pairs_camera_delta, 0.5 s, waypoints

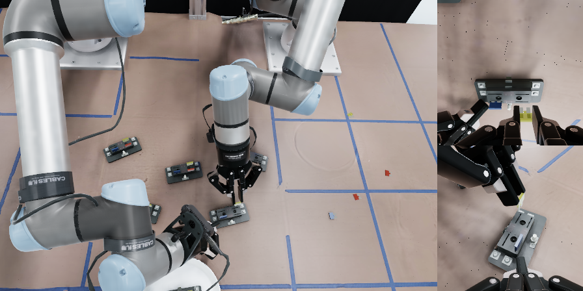R -10 200 783, 51 -7 86, 66 67 -34, 0. L 45 129 780, 9 85 51, 96 -20 17, 16. Camera 798, 6 -50 -86

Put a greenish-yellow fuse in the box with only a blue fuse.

R: position x=+0 y=+0 z=+0 grip=+1 | L: position x=-2 y=+3 z=+7 rotation rx=+0.2 ry=-0.3 rz=-0.1 grip=-16
